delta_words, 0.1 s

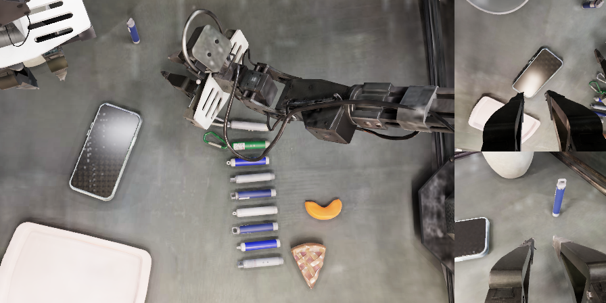R -42 646 240, -79 48 37, 42 1 91, 19. L -182 500 170, -2 100 0, 93 1 37, 25. Camera 701, 7 98 16, 100 -7 0

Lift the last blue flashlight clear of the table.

R left 9 away 24 tipaway 2 cw 2 tipleft 4 close 1 L right 0 tipaway 0 open 1
